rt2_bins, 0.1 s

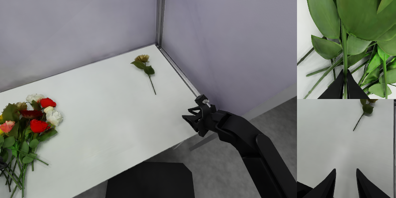R 430 -128 125, 53 55 -64, 72 -69 0, 36. L 235 578 34, 8 10 -99, 80 -60 1, 5. Base. Camera 220 26 604, 50 1 -87, 3 -100 1

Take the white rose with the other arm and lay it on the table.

0 128 128 128 128 128 128 164 128 129 128 129 128 129 255 128 128 128
